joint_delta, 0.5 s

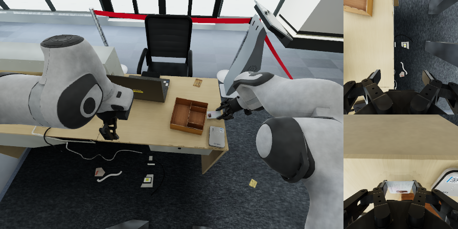R joints -2 52 -9 -85 49 122 4, 689 -253 35, 3 54 -84, -100 0 -3, 50. L joints 4 -19 -8 -144 -3 126 43, 424 220 283, 0 0 -100, -100 0 0, 85. Camera 188 1 744, 55 4 -83, 8 -100 0

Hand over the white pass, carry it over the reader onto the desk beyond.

R494521499528484480515471 L500500500500500500500501
